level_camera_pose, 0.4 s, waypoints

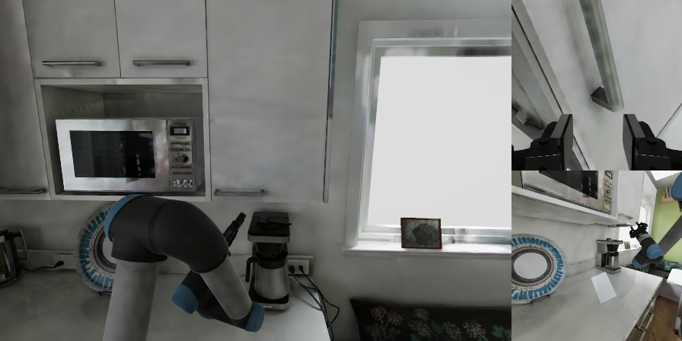R -51 341 887, 51 -59 63, 18 -64 -74, 32. Camera 803, 0 19 98, 100 0 0
R487585472551441563518436426032

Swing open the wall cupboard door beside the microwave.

R490578478516415551498448415032
